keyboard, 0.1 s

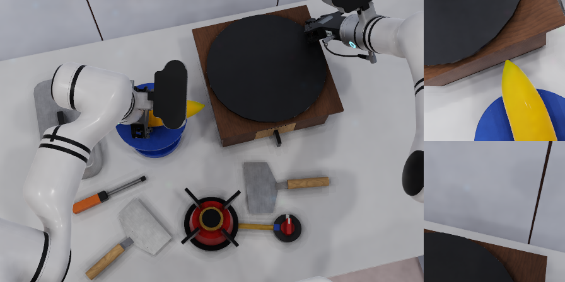R 193 897 554, -35 75 55, 84 0 54, 0. L -119 898 362, 10 95 29, -2 29 -96, 46. Camera 1024, 0 94 33, 100 0 0

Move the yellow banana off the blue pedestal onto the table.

L> s1 x45
